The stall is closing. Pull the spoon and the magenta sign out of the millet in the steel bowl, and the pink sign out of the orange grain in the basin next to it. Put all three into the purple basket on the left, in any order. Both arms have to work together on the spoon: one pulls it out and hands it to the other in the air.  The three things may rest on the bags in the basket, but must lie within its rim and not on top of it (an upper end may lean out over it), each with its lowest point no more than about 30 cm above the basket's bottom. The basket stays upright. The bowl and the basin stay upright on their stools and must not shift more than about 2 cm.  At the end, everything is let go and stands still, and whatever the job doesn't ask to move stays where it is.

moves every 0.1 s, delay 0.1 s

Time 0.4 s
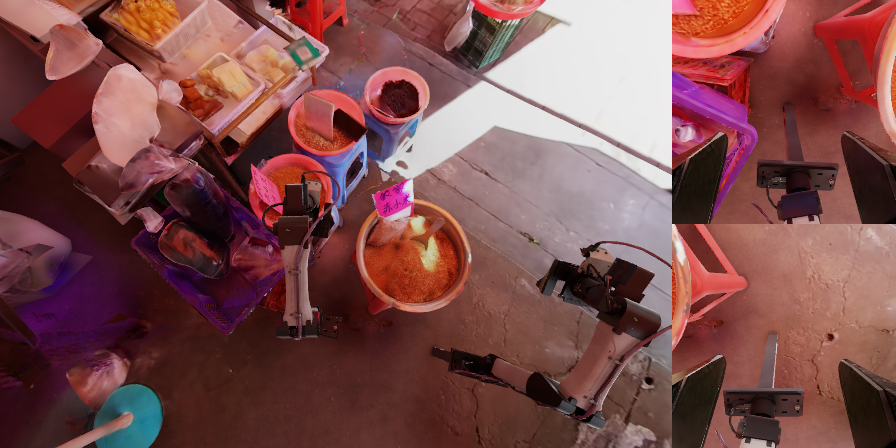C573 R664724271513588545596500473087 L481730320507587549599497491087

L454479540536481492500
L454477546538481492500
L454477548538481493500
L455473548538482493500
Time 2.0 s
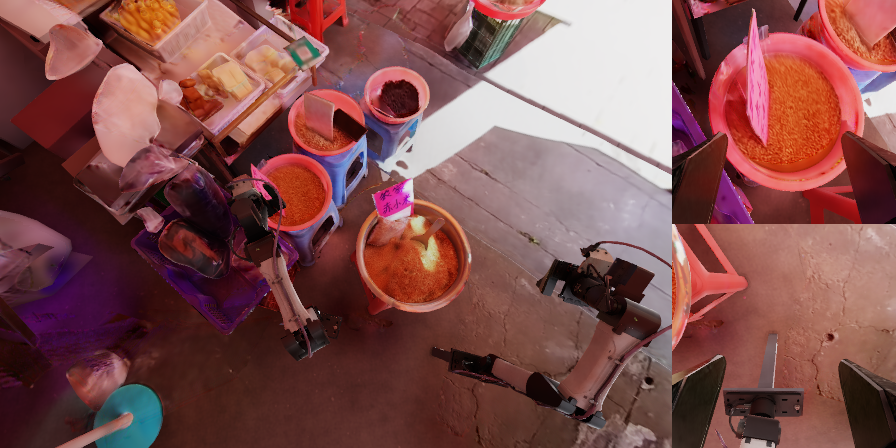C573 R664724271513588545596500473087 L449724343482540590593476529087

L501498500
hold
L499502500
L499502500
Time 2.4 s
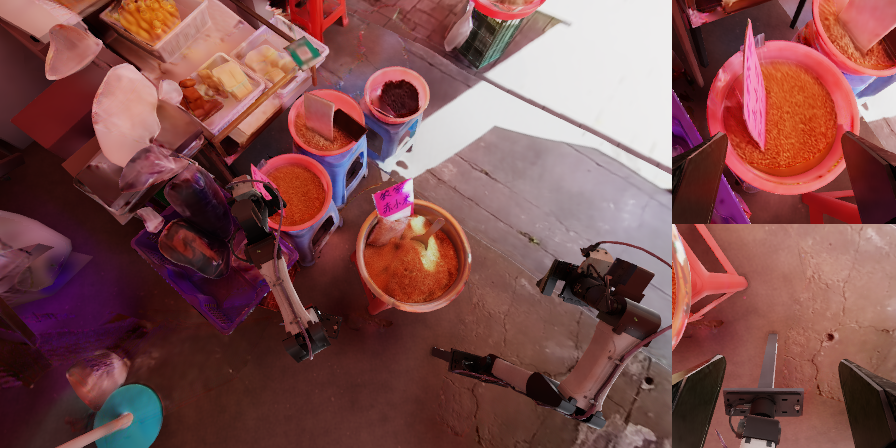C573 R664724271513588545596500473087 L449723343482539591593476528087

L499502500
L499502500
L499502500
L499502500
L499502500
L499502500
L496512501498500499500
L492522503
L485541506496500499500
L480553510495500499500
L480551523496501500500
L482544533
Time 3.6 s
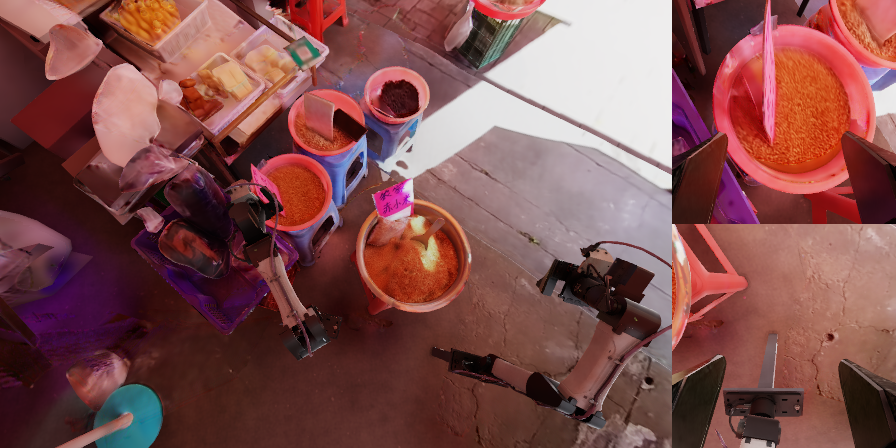C573 R664724271513588545596500473087 L443738344482545587591474532087

L487527539501502502500
L491517539503502503500
L494507530503502503500
L497498525504502504500
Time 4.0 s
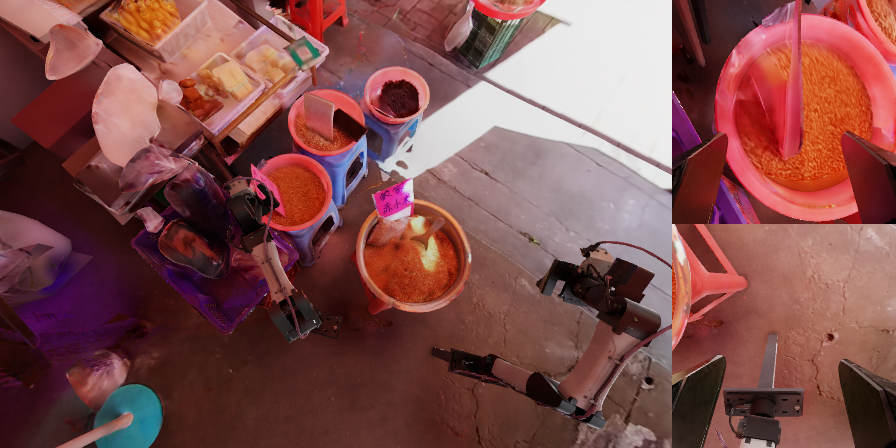C573 R664724271513588545596500473087 L439750352483548586591474532087

L498489519504501504460
L499486515505501504460
L500489513504501503460
L501492511502501503460
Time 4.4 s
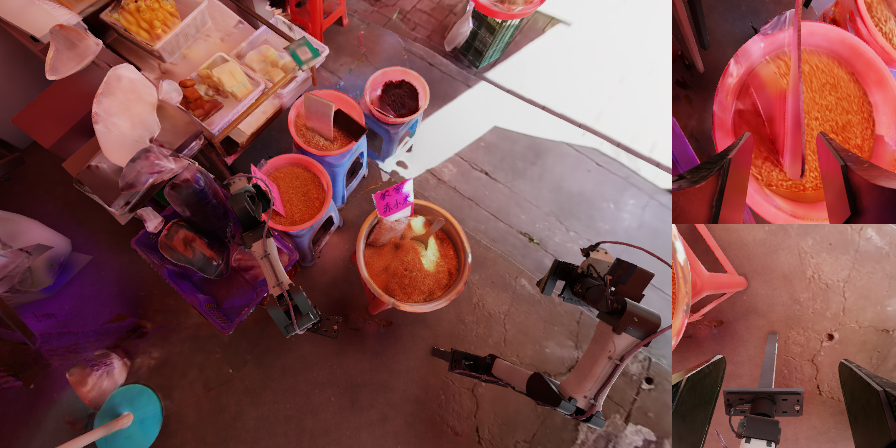C573 R664724271513588545596500473087 L439749354483546587591474531041

L501494510502501502460
L501494510501501502479
L497496508
L496497506
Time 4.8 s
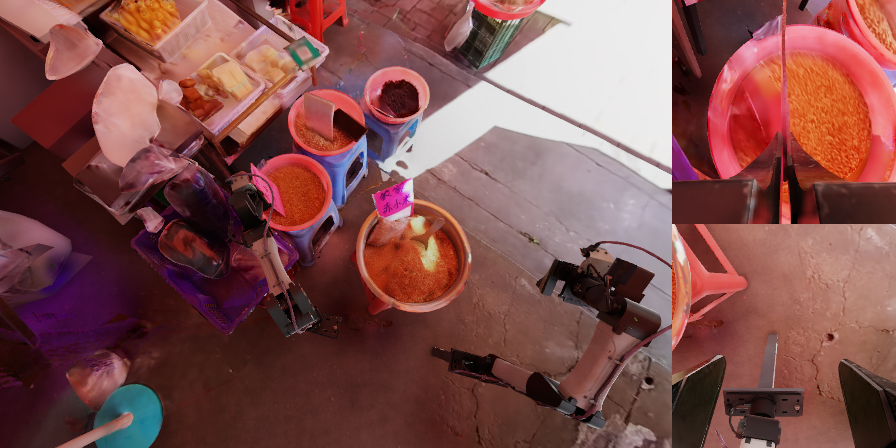C573 R664724271513588545596500473087 L440748356485545588592475529002

L498498503
L495488501
L492477500
L487455499
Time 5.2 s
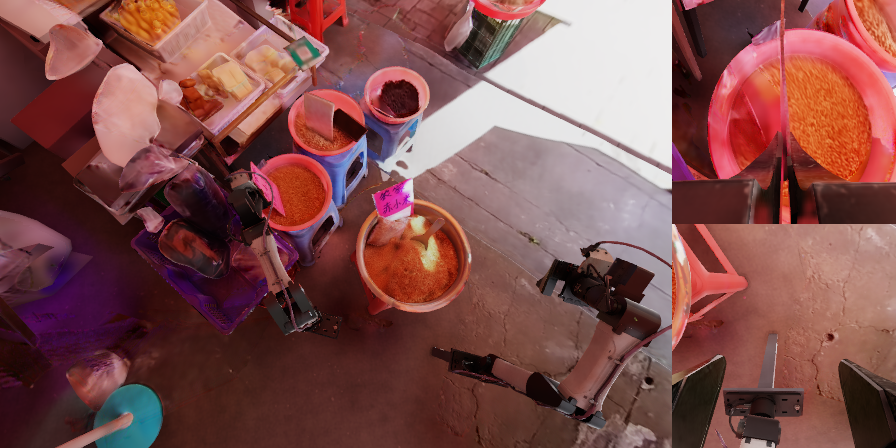C573 R664724271513588545596500473087 L439747358485546588593475529002

L483435497
L485433486
L488447474496499498499
L497478468491500495499
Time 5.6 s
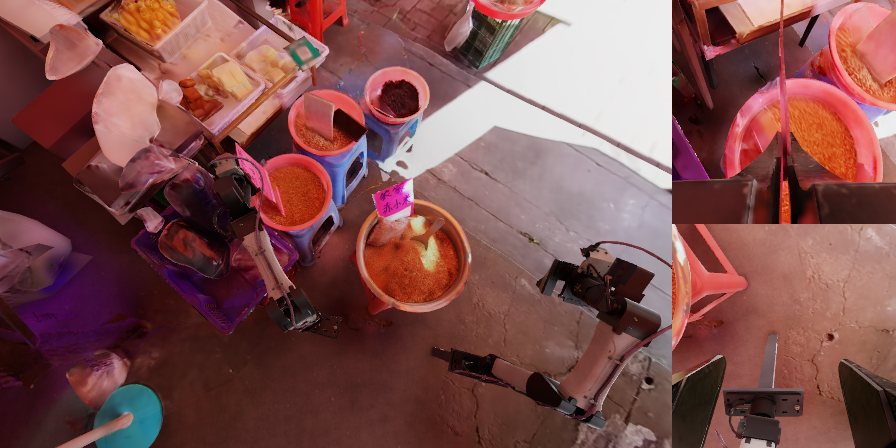C573 R664724271513588545596500473087 L432718359479535591593478530002

L504496470489503493499
L509510477490504493499
L509513483492505494499
L509514488493504495499
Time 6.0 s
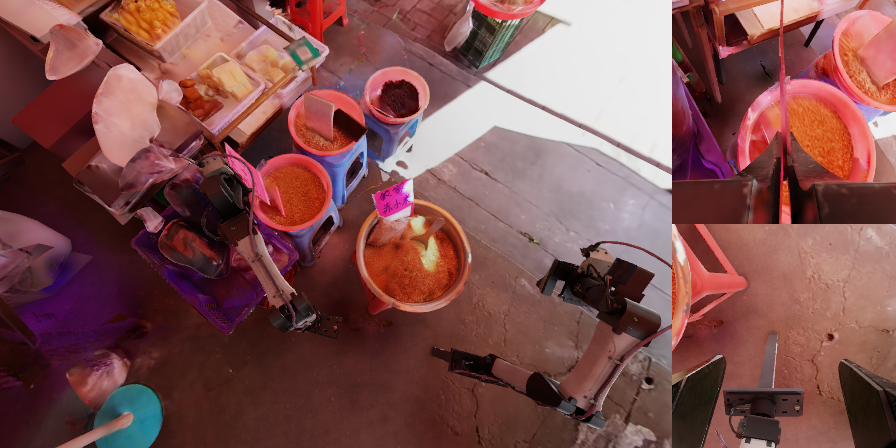C573 R664724271513588545596500473087 L431714354478540589592477532002

L508511490495504497499
L506508491496504497499
L506507491497504498499
L505506492497503498499
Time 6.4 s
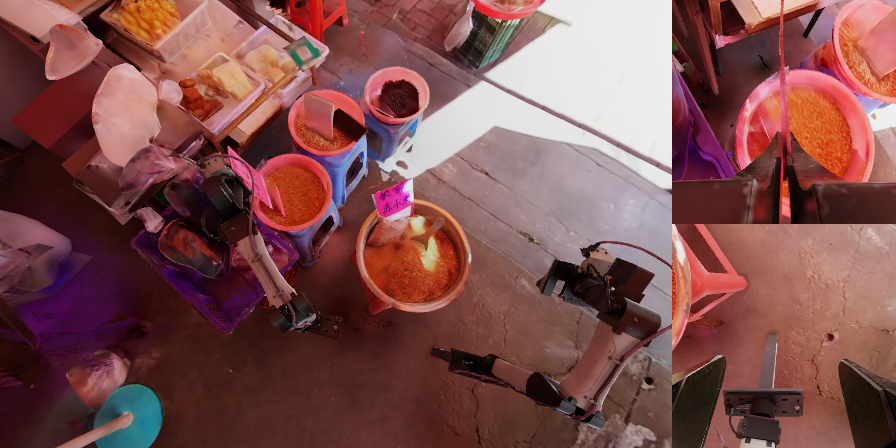C573 R664724271513588545596500473087 L432716353481543588592476532002

L504503494498502499499
L504501496
L502499497
L501498498
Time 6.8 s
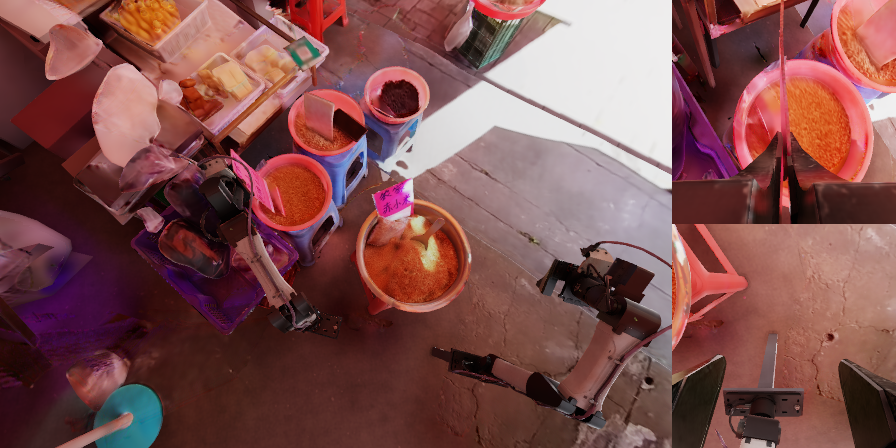C573 R664724271513588545596500473087 L433717352483545588592475530002

L500497499
L500497499
L500497499
L500498499
L500498499
L500498499
L500498499
hold
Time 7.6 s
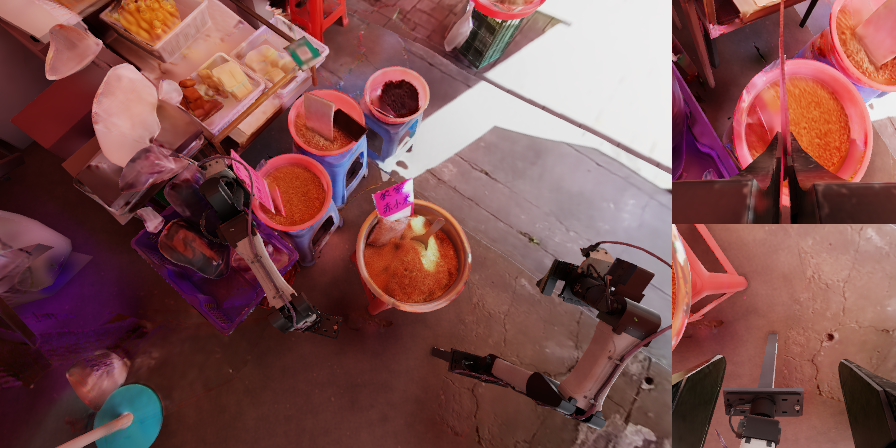C573 R664724271513588545596500473087 L433717351483544588592476530002

hold
hold
hold
hold
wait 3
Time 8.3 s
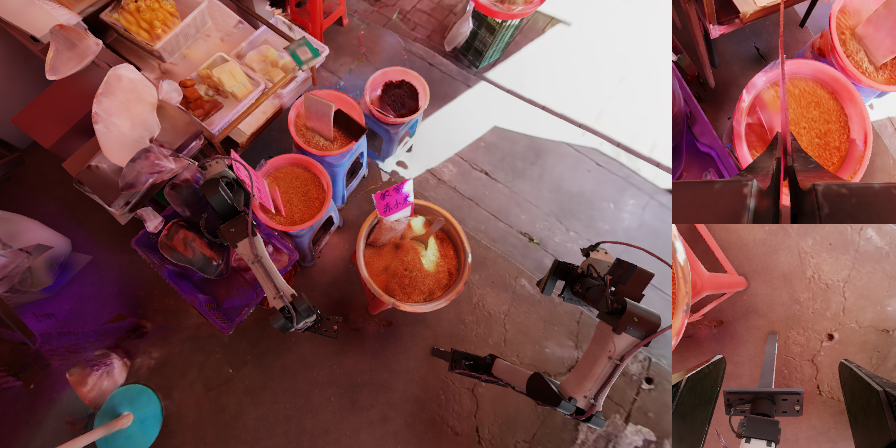C573 R664724271513588545596500473087 L434717351483544588592476530002

hold
L499496488502497498499
L499492476504495497499
L498481452508490495499
L500469438512486493499
L502463428515484491499
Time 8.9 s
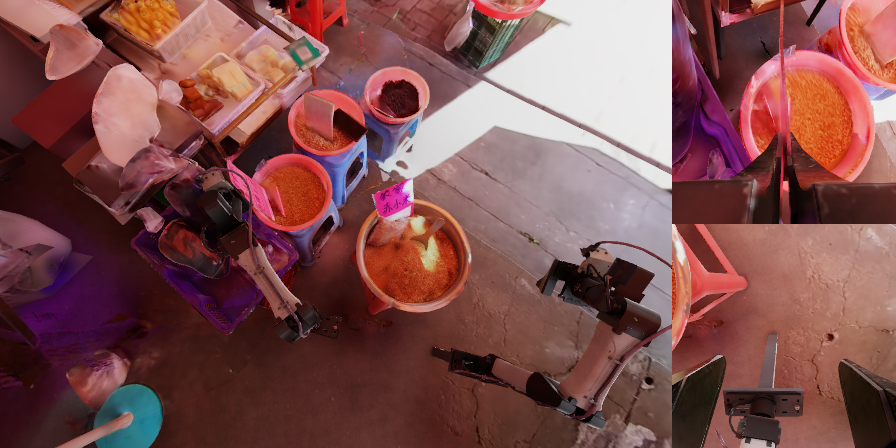C573 R664724271513588545596500473087 L431715337475543587587472539002

L504463427516485490499
L505471428515486488499
L505479430513487485499
L503489431510489484499
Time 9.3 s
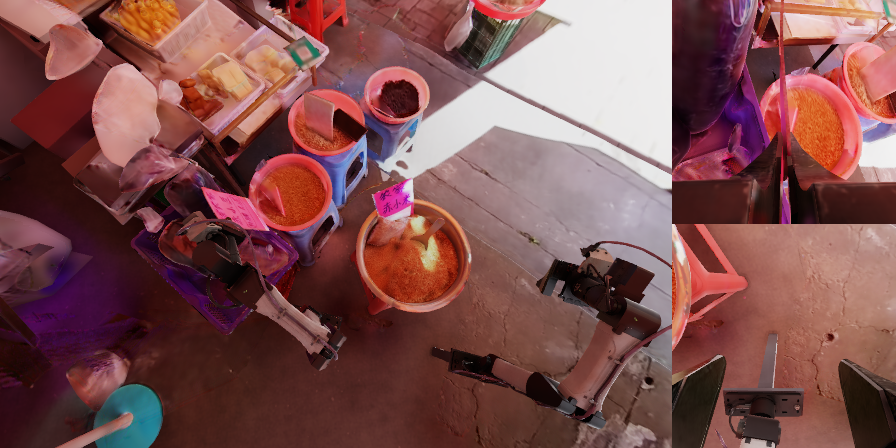C573 R664724271513588545596500473087 L429700309455526585576461552002

L501495432509491484499
L496503434507494485499
L494506438506498487499
L490507443505501491499
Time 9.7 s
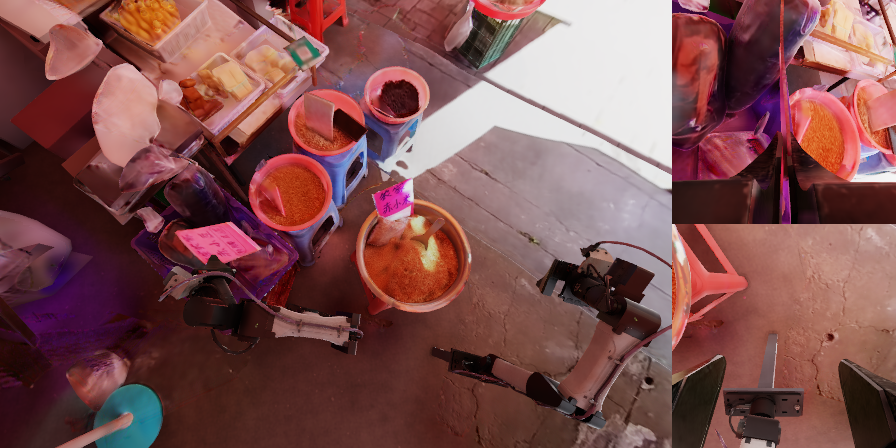C573 R664724271513588545596500473087 L422698281439525575558450564002

L485507446504504495499
L481510447503505497499
L478512446503504497499
L478512446504502498499
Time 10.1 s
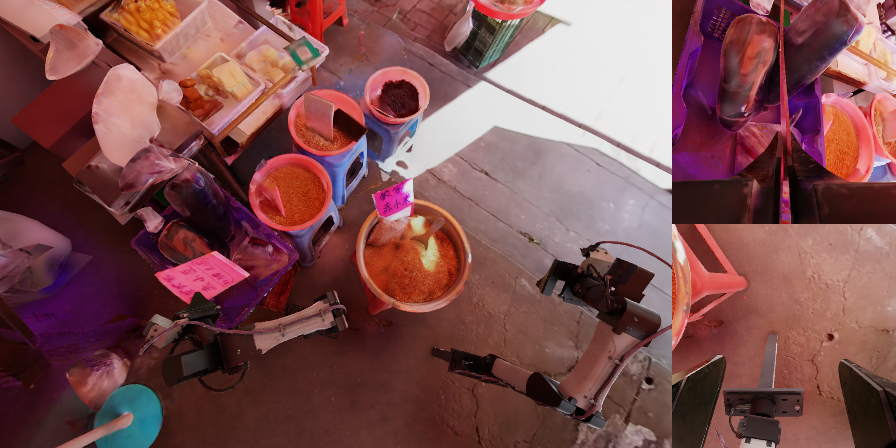C573 R664724271513588545596500473087 L412702258434527570551448568002

L479510447504501499499
L481523463503504498499
L481537479502507496499
L486552502502509493499
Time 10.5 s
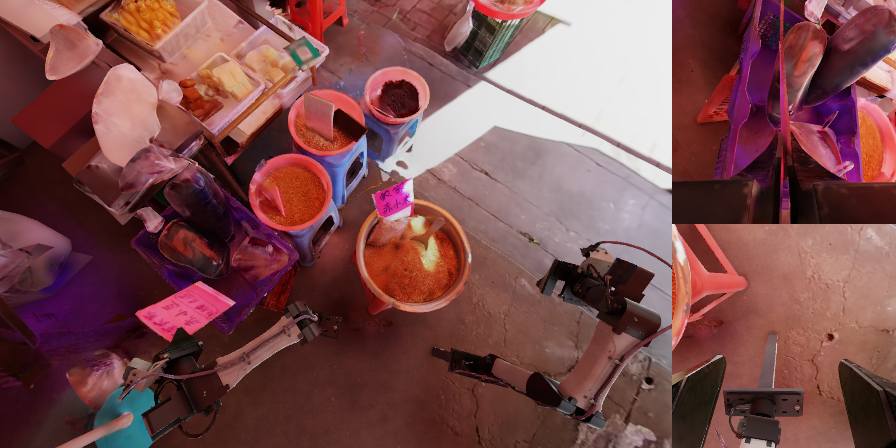C573 R664724271513588545596500473087 L403708240432530567548450572002

L489560515501510492499
L488565521500511491499
L486562520496510493499
L487553514496508495499
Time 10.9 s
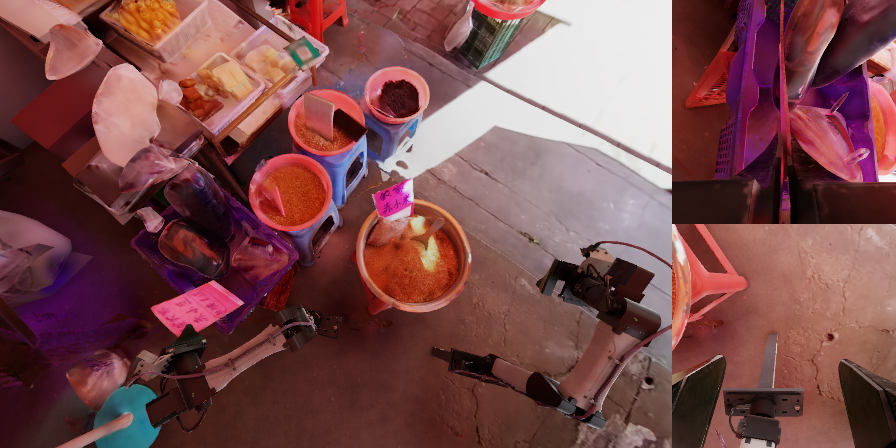C573 R664724271513588545596500473087 L401727245441535573550445567002

L489549510497506495499
L491542506499504496499
L494538506500503496499
L495534506501502496499
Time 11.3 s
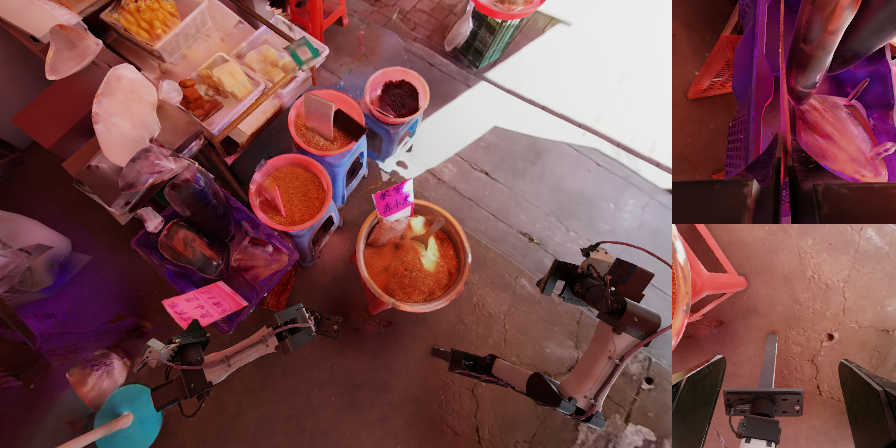C573 R664724271513588545596500473087 L400739247444539574552447567002

L496530507502502495499
L497521507502502496499
L498513506503502495499
L499509506503502495499
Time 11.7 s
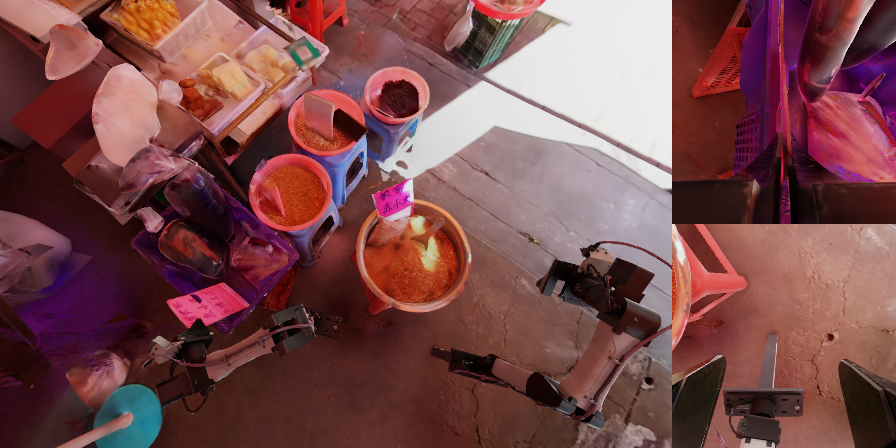C573 R664724271513588545596500473087 L399744248444539573553449568002

L499509506504502494499
L500509506504502494499
L500509506504502494499
L500507505503502495499
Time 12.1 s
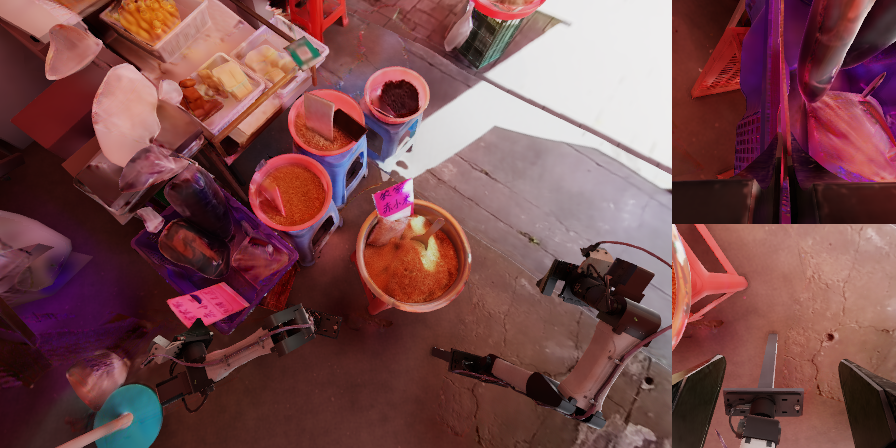C573 R664724271513588545596500473087 L399746248446539574552447567002

L501504504502501496499
L502501502502500497499
L502500501
hold
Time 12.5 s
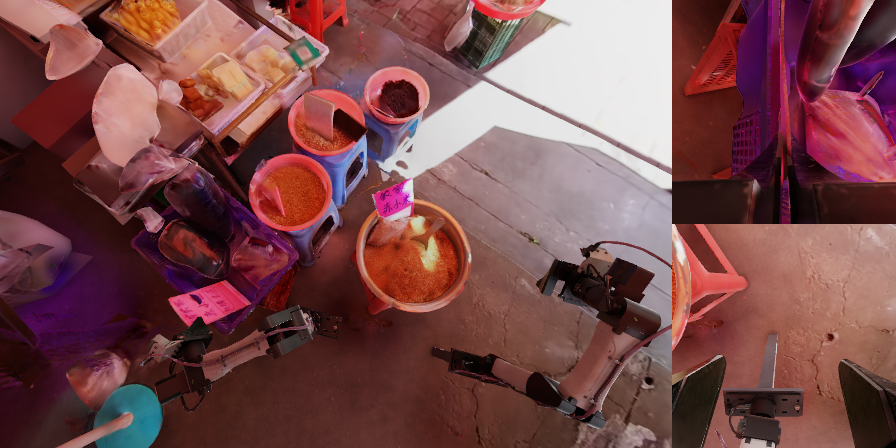C573 R664724271513588545596500473087 L398747249447539575552445565002

hold
hold
L501499501500500499517
L500499500500500500518
L500499500500500500514
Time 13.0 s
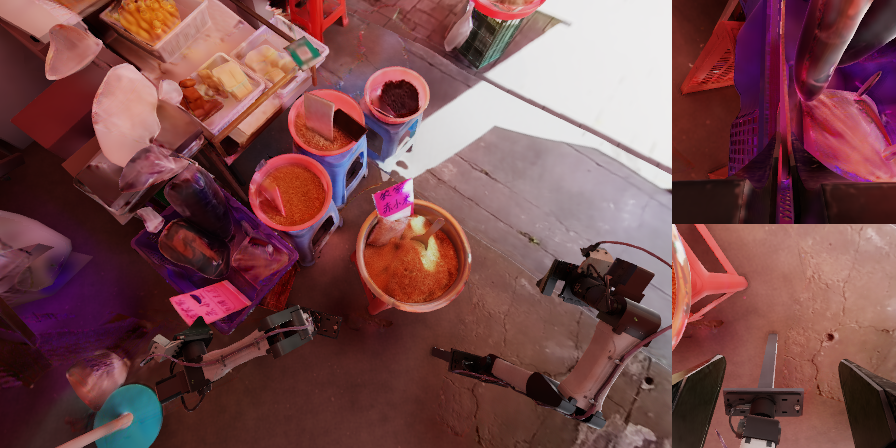C573 R664724271513588545596500473087 L399747249447540575551444565018

hold
hold
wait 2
L496489494
L494480488
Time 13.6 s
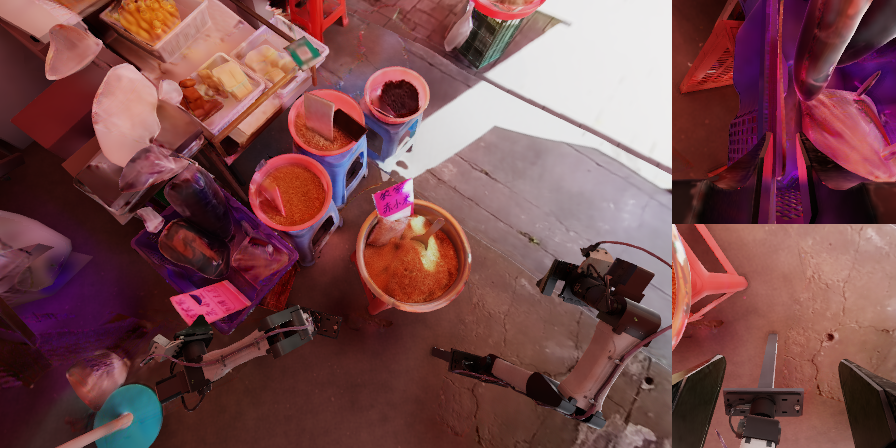C573 R664724271513588545596500473087 L399746249448540575551443565018

L494467483
L498462482499500501500
L522462502497498502507
L543465524496496503507
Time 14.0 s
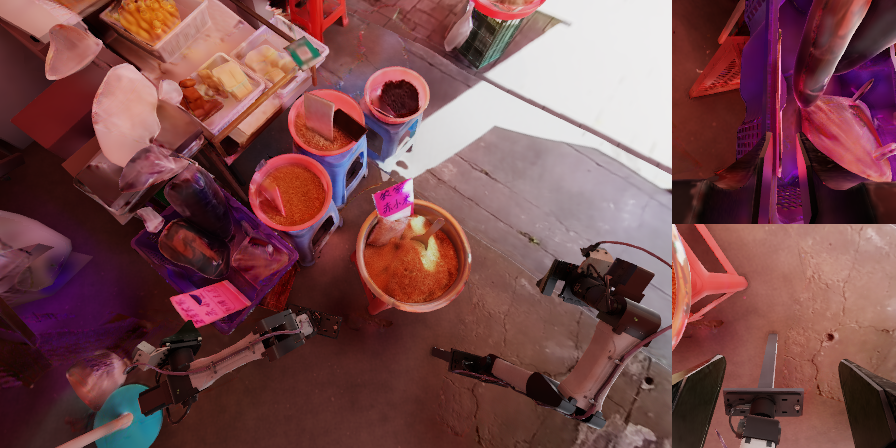C573 R664724271513588545596500473087 L395734244446540574552447567021

L561466541494495504510
L565460548491494506507
L561463548491495507510
L555472544493495505506
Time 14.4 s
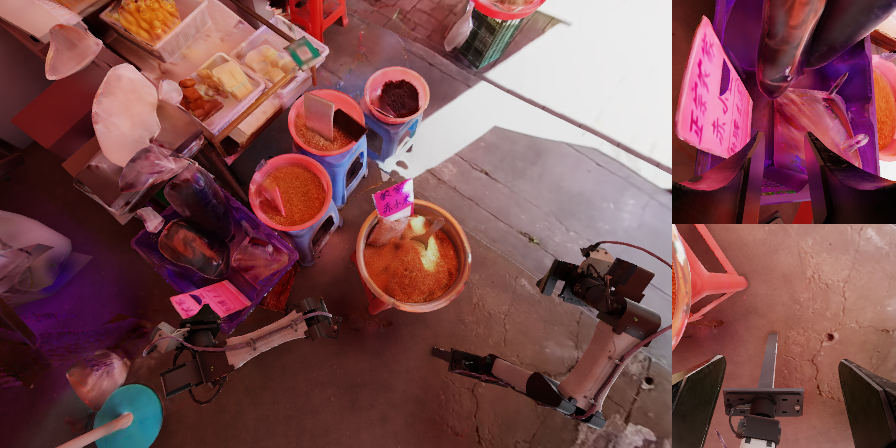C573 R664724271513588545596500473087 L416721260442541570555456571033

L551484543496499503508
L549489545497504502505
L547495549499512503507
L545498550501517504500
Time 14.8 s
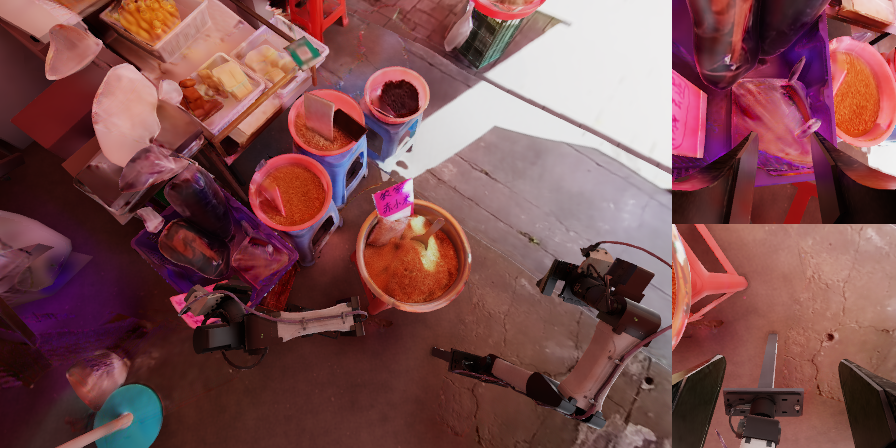C573 R664724271513588545596500473087 L437714279449542575564460565042

R493503509502496502500 L542501551503520506506
R487506517504492505500 L539500553504522508500
R474512533508484509493 L537497555506523510506
R464516547512477513493 L534493557508522511500
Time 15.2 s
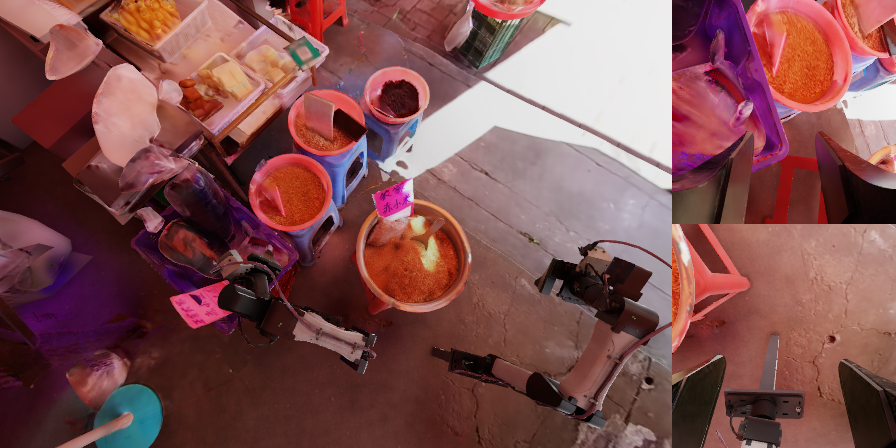C573 R661726274508588547597503478085 L458717297480541589583459538048

R458518557515472515491 L533492557510522511505
R456516561517470516495 L533492558512521511500
R454513563519469517492 L535497558513522509506
R453511563520469517495 L539500558513523507500
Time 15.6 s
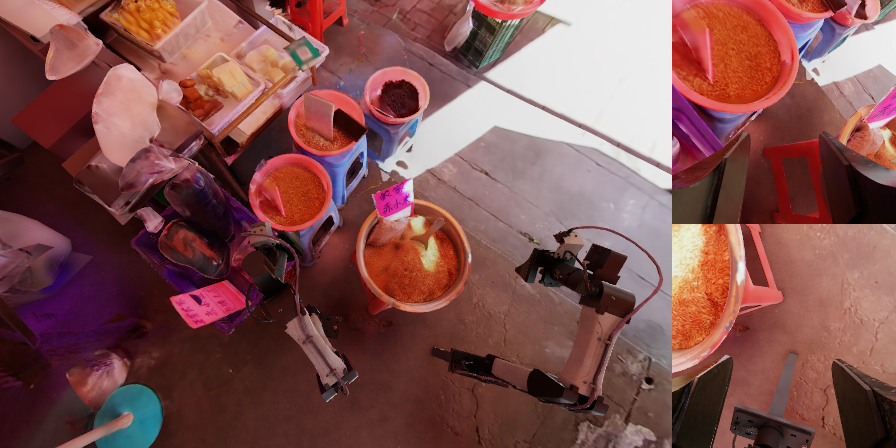C573 R649734289482582554598519504074 L476718314511537592592462505054

R452511563521469518492 L543502553514524505506
R451510561521469518495 L549502550516526504500
R450510560521468518492 L555506543517528502505
R450508559521468519495 L563507538518531500500
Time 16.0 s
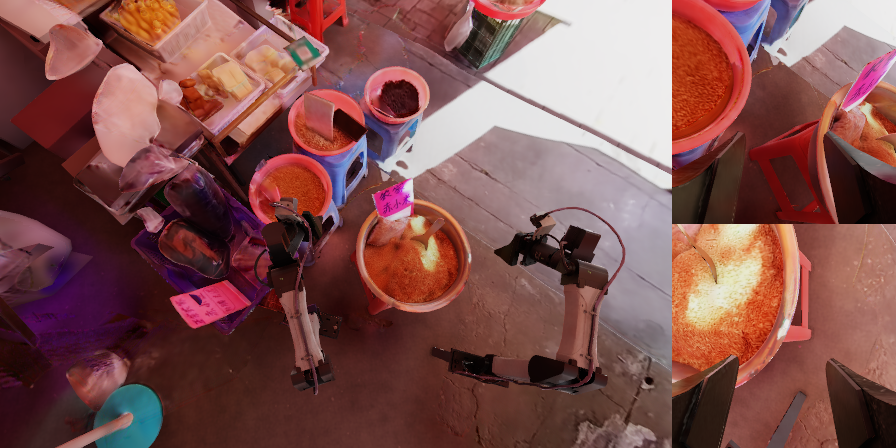C573 R637741307453568556588533534065 L493727328538535585589461477061

R451506555520469518493 L568508532519532498506
R454501552521470517495 L570510529519533496500
R463491542520476514495 L566509525518531495505
R470487531518480512500 L562507523518529494500
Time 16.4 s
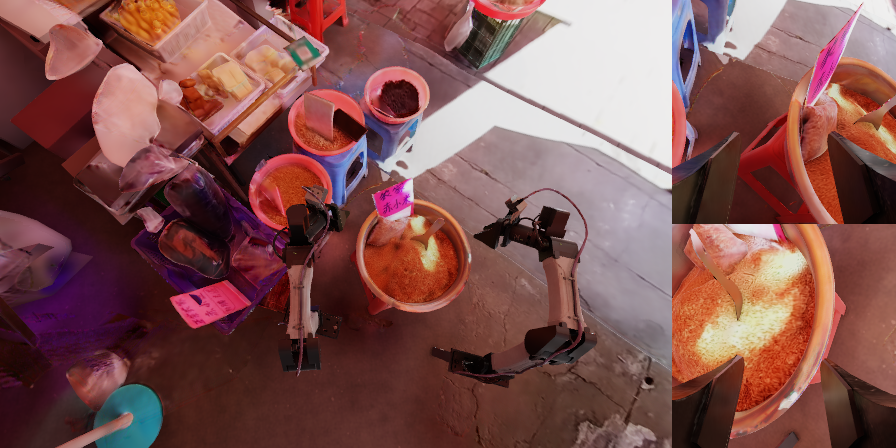C573 R625749322430553548570540559058 L516737337566529569574459447067

R480485517513487509500 L548499517517523495500
R487485509510491506500 L536495511516518495500
R490487504507493504500 L519488506515511496500
R491489503506494504500 L509484503513506497500
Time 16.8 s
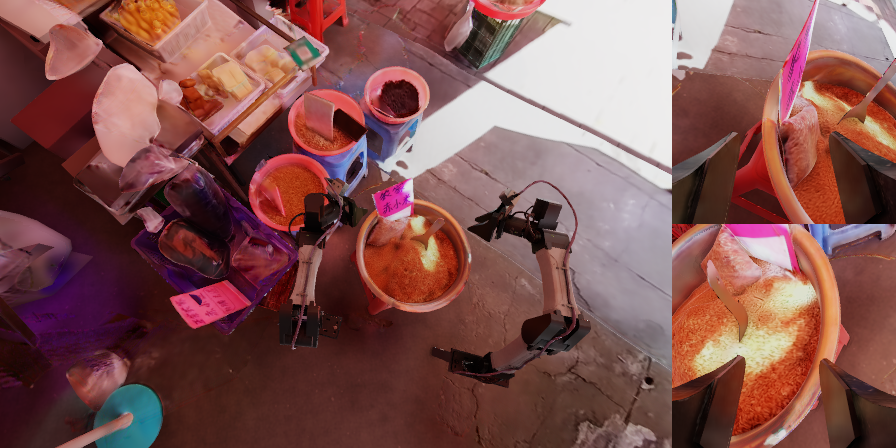C573 R622748326424546547564539566057 L528741341580522556560459431068

R492490503505495503500 L504485502511503498500
R492492502504496503500 L503488501509502499500
R494493502503497502500 L503490501508502499500
R496496502502498502500 L502490501508502499500
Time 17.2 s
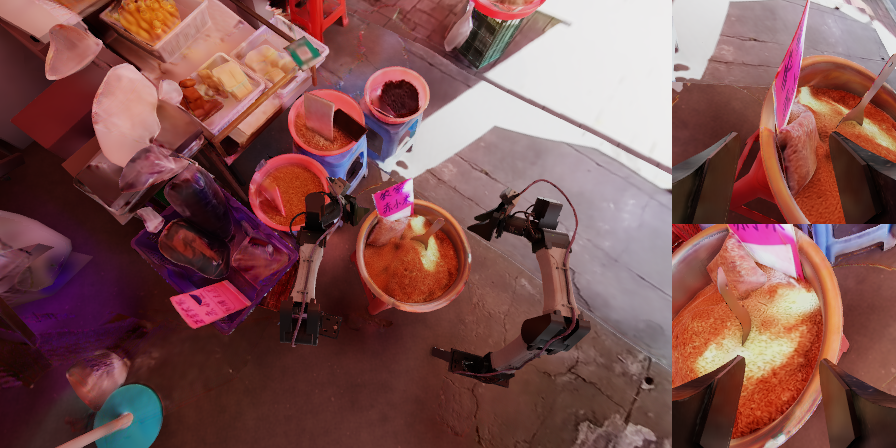C573 R620746326422542546561538570057 L529740341581520556558461429068

R498498501 L502492501507502499500
L501494500506501500500
L501497500504500500500
hold
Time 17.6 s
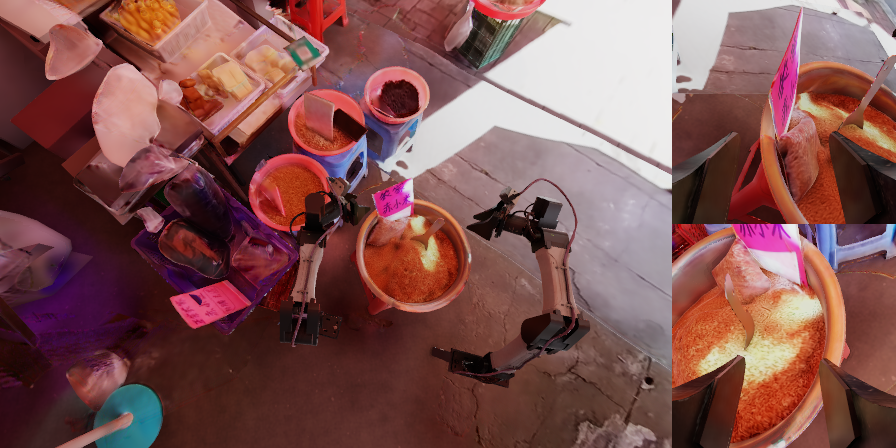C573 R620745327421541545560537571057 L530738342582516555557464426068

hold
L499498500
hold
hold
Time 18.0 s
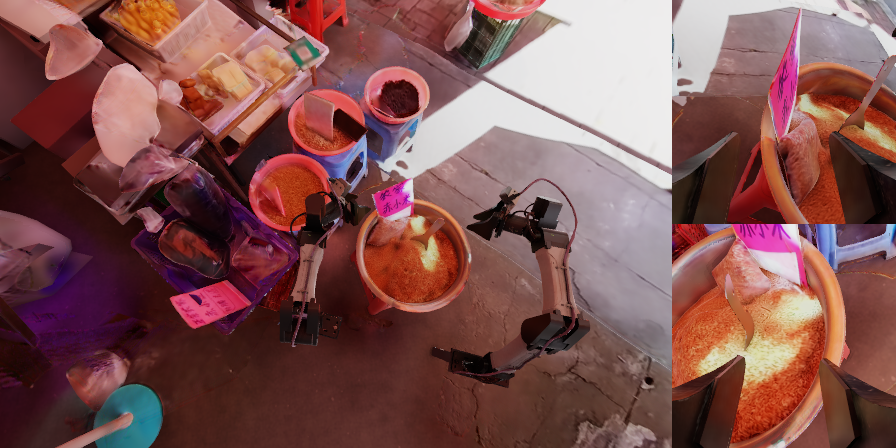C573 R620745327421541545560537571057 L530738342582515555557465426068

hold
hold
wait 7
L505513504499503499500
L511524508500507497500
